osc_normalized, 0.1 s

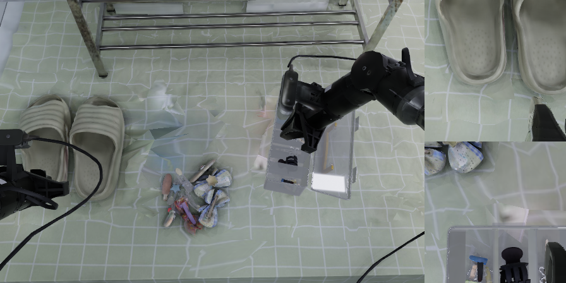R 362 -103 106, 6 44 -89, 98 -21 -4, 7. L 237 336 168, 50 0 -86, 2 -100 1, 20. Camera 9 49 761, 45 0 -89, -1 -100 0

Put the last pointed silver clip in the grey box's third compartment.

[-0.003, -0.001, -0.054, 0.001, -0.005, -0.001, 0.95, 0.000, 0.000, 0.000, 0.000, 0.000, 0.000, 0.61]
